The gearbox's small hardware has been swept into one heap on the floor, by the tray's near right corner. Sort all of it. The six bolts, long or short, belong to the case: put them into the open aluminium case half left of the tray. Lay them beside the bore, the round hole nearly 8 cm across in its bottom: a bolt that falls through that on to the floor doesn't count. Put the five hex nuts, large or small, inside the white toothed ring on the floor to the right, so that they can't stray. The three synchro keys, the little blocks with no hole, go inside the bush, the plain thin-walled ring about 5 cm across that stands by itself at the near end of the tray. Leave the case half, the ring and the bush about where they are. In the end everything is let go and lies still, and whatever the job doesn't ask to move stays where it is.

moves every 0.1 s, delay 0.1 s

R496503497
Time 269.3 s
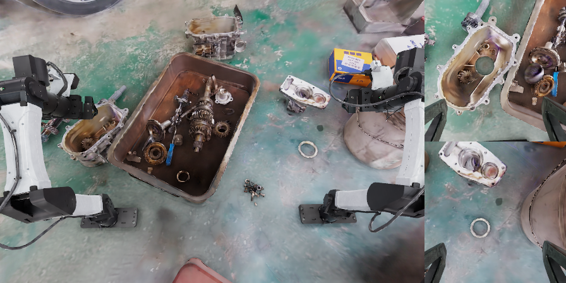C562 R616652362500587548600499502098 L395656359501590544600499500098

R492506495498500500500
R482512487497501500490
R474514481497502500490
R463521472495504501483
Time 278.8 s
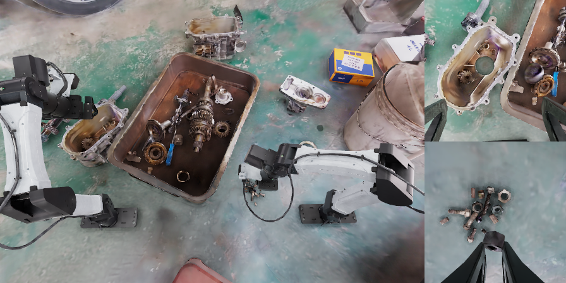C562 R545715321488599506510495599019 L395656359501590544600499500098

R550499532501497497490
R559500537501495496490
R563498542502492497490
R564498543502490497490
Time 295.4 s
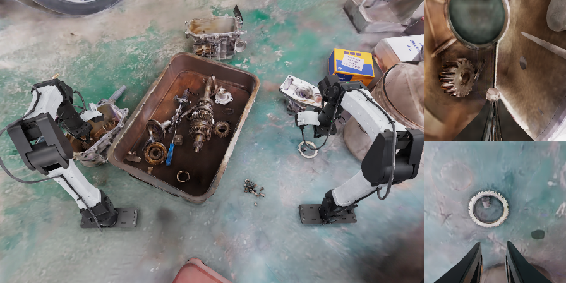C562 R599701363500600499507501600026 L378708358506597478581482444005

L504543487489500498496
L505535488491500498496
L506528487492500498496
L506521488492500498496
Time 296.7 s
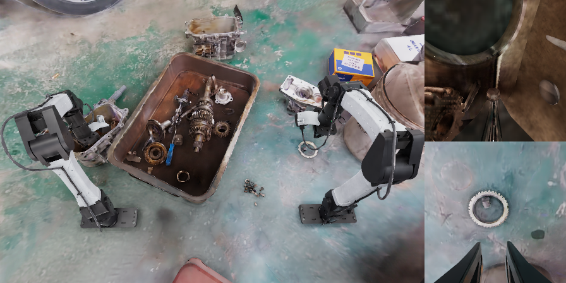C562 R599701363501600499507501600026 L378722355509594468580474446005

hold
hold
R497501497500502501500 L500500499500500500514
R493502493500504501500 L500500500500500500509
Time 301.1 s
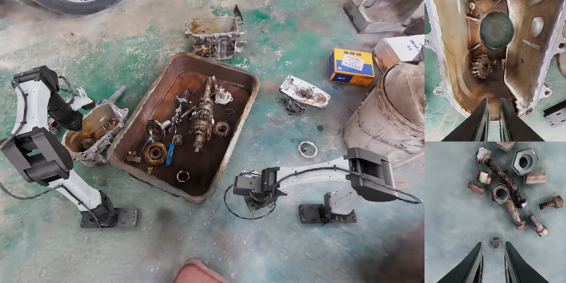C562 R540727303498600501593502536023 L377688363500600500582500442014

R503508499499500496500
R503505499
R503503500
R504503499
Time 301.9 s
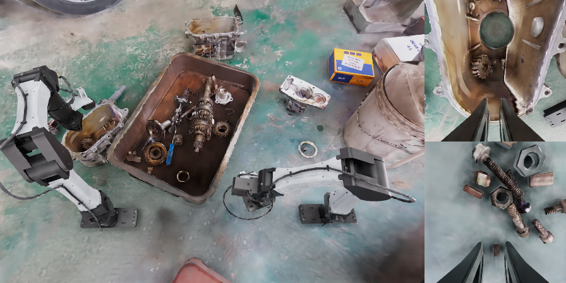C562 R540729303501600500593499536023 L377688363500600500582500442014

R502502500
R502502500
R502502500
R502502500
R502502500
R502502499
R502502499
R502502499
R502501499
R502501499500499500477
R501500500500499500477
R503501500500500499495
R503500500
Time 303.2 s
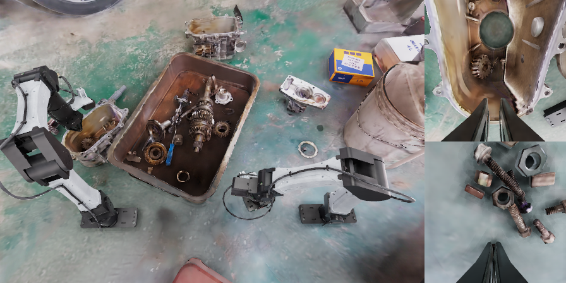C562 R540729303501600500593500536005 L377688363500600500582500442014

R502500500
R502501500
R502501500
R502500500
R502500500
R502501500
R502500500
R502500499
R502500499
R502500500
R502501500
R499492500501499503497
R497483501501499507497
R495469501502500512497
R488456502503500517497
R480453505504496517497
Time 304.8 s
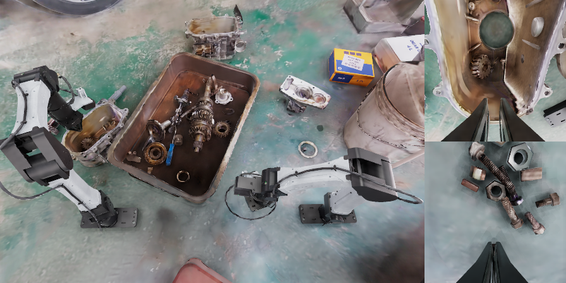C562 R541725303497600501593503536005 L377688363500600500582500442014

R475457508504493514497
R458457516505484511497
R443452523506478511497
R432450530508472510497
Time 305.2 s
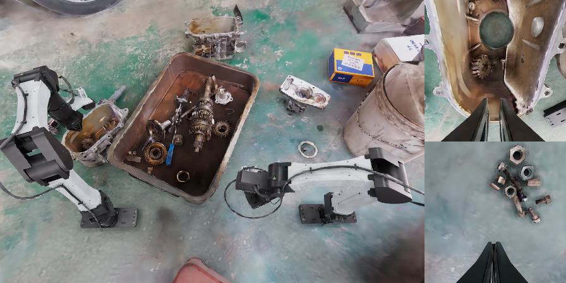C562 R535714304489599502589509544005 L377688363500600500582500442014

R430450532509468508497
R426451534511465509497
R424452535511463509497
R426458536512464508497
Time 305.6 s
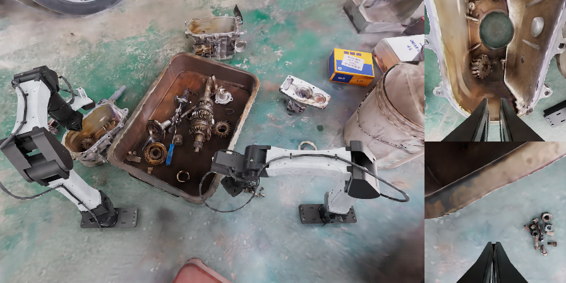C562 R514702313484599504572509569005 L377688363500600500582500442014

R426463537512464508497
R432476534512468508497
R437485532511471507497
R448505527509477506497
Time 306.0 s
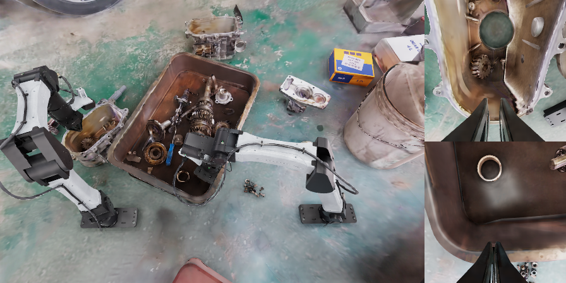C562 R491695322478597506545505589005 L377688363500600500582500442014

R452520524508482506497
R464531519505489505497
R470534516504493505497
R479527513503497505497
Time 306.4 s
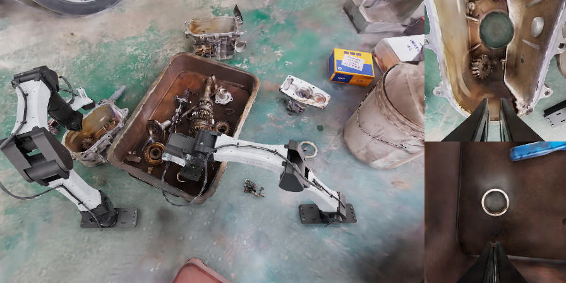C562 R477706327475597507529501596005 L377688363500600500582500442014

R486525510501499503497
R492520509
R494516508
R495507508
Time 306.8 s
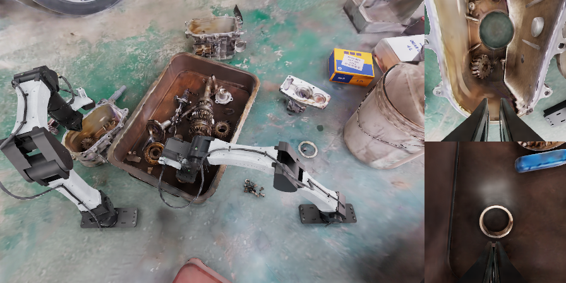C562 R473714328473596507527500596005 L377688363500600500582500442014

R496501507
R496499507
R496498507
R496498507
R496498507
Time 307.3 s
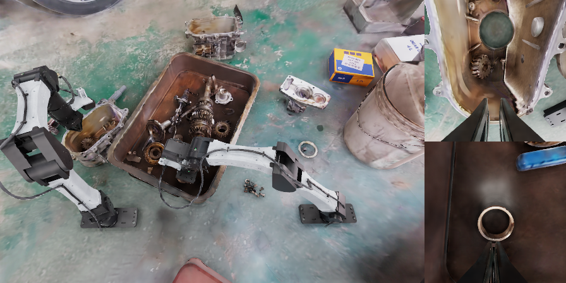C562 R473716328474596507527500596005 L377688363500600500582500442014

R496498506
R497499503
R497499500
R497498499
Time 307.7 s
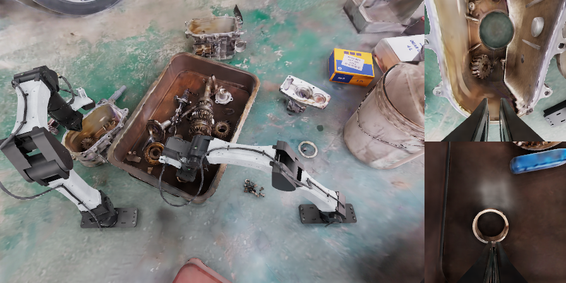C562 R473716330473596508528500596005 L377688363500600500582500442014

R498497499
R498497500
R498498500
R498497500
R498498500
R498497500
R499498500
R499498500
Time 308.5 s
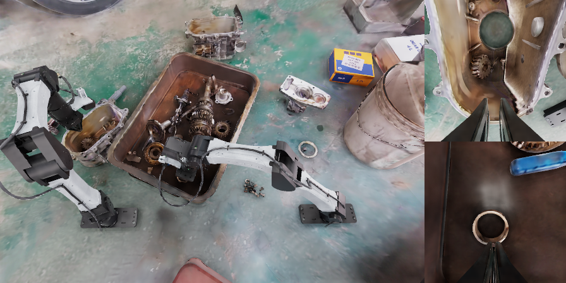C562 R472716330472596508527500596005 L377688363500600500582500442014

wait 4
R498503500
R496506499
R494514499
R493520499
R495518498
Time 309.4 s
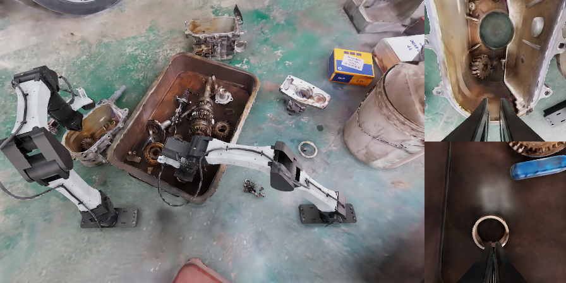C562 R471718331471595508527500596005 L377688363500600500582500442014

R498515497
R499508497
R501505496
R502506496
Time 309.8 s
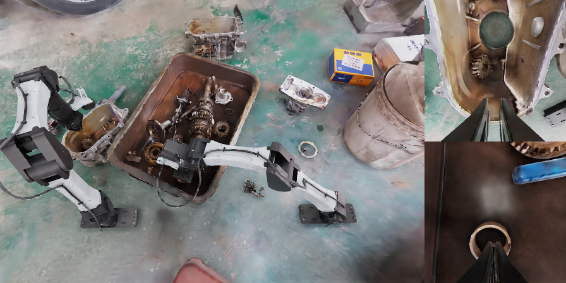C562 R469721331471595509527500596005 L377688363500600500582500442014

R502506496
R502506496
R502505496
R503506496
R503505497
R504506498
R503504498
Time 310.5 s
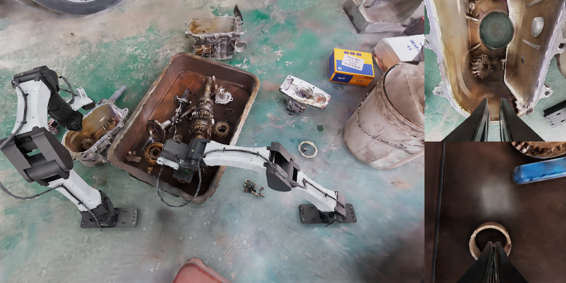C562 R469721331471595508527500596005 L377688363500600500582500442014

R502503498
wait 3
R500500498
R500500497
R500500497
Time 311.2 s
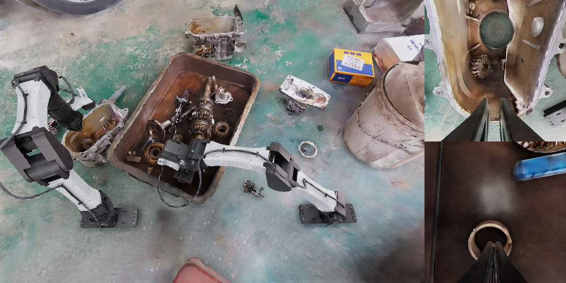C562 R470722331472596508528500596005 L377688363500600500582500442014

R500499498
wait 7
R498505500
R497511501500500499497
R496513501
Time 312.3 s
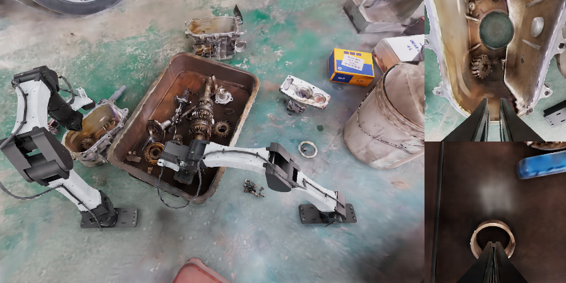C562 R470723330472596508528500596005 L377688363500600500582500442014

R496514501
R495507501501500501514
R493499501501500502508
R495497501
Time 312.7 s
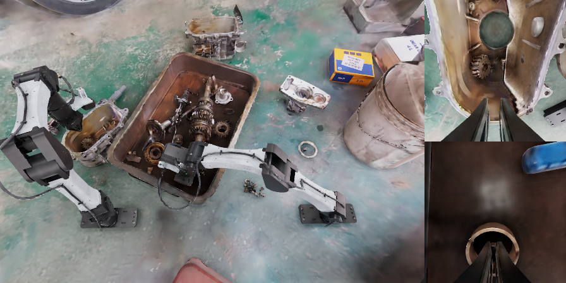C562 R470727330474596507528500596011 L377688363500600500582500442014

R497498501
R497498502
R497498502
R497498501
R495485502502500504500 L504500498500500500514
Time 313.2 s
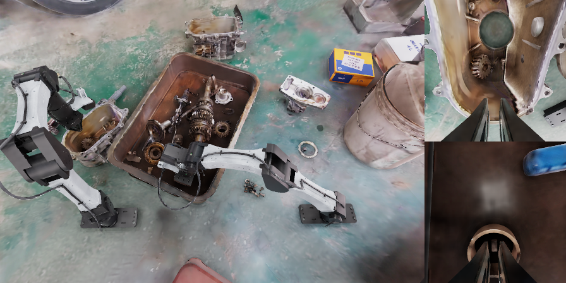C562 R470727330473596508528500596013 L377688363500600500582500442014

R493472503502500506500 L509500497500501500514
R494457502503500508500 L524501492500502499507
R495442502503500510500 L537502487
R506427499503500507500 L556501480501502497500
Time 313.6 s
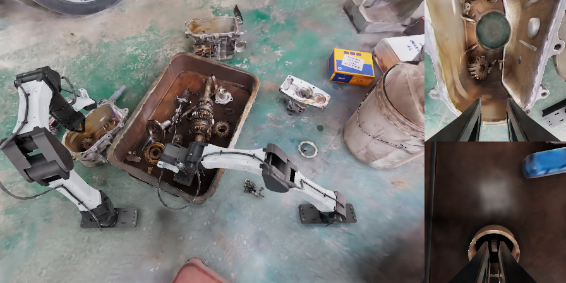C562 R470726330473596508528500596013 L380689362501600498581498441028

R514416496502500505500 L565498478503501497500
R521411497502500505500 L573498477504500495500
R526412497502500504500 L578500476503499494500
R539425503501501503500 L579502474502498493500
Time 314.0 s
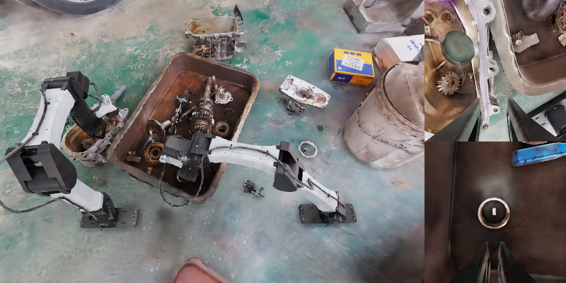C562 R477708328477597506528500596013 L401689356501600499576498435028

R548436509501501504500 L579503473502497493500
R566458516500502501500 L578503473501495493500
R580477523499503498500 L578503472501495492500
R584491526498503497500 L577504471500494492500
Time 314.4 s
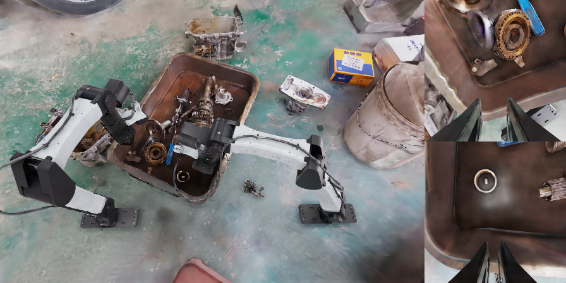C562 R493692329478597507530500595013 L428690350505600501571497430028

R583495523497501497500 L575504469499494493500
R582496521497500498500 L575504469499495494500
R581495519498499499500 L575505472498495494500
R581496519498499499500 L577504476499495494500
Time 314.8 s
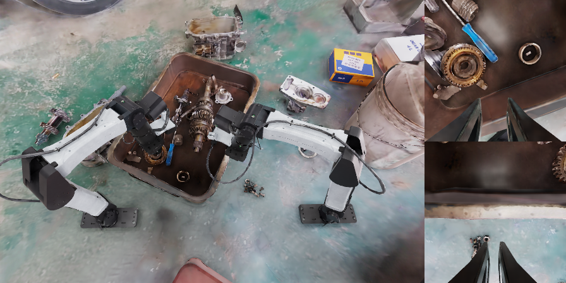C562 R521692339486599505537500593013 L453691341511599503568495427028

R580497518498498498500 L577501477499495494500
R581500517498498497500 L577501476500496494500
R582502514498497497500 L577501476500497494500
R582502514498497497500 L576501476500497495500
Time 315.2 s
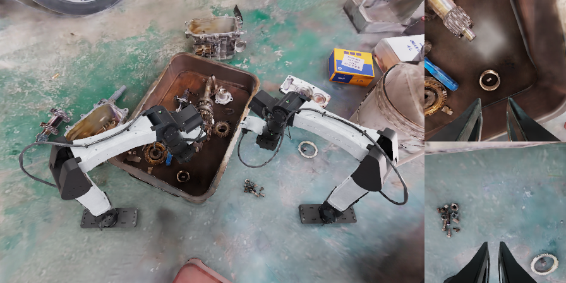C562 R548692347491600503543501590013 L479692334516599503567491426028

R582502513498496497500 L576502477501498495500
R579502513498496497500 L576506478501498495500
R577503512498495497500 L575510478502498495500
R569503509499494496500 L573519478502498495500
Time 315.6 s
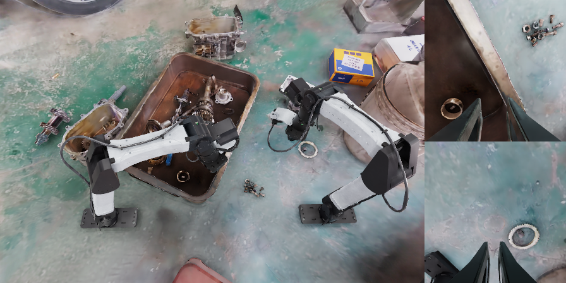C562 R575693356495600501548502588013 L506694327521598502564488424028

R563503507499494496500 L571526478502498495500
R551503503499493496500 L564533480501498495500
R543504502499494497500 L559537482501498496500
R530504500498494497500 L549537485501497497500
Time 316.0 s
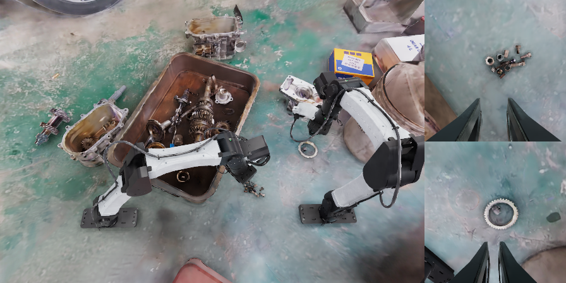C562 R594694360498600501549500587013 L529703321526597503563486423028

R522504499498495498500 L544535486502498497500
R513503498499496499500 L532531490501498497500
R508500497 L524527493501498498500
R505500497 L514519496
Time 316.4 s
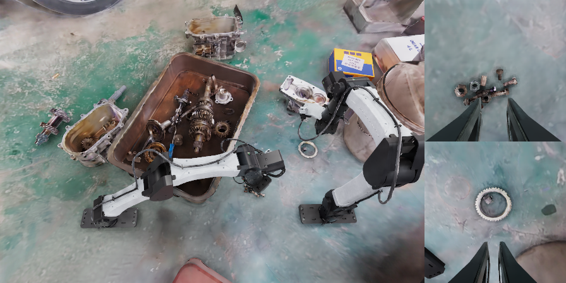C562 R600695361500600499546500589013 L542716318527596504563485424028

R505500497 L511514497
R505500497 L508507496
R505500497 L507504496
R504500497 L505502496
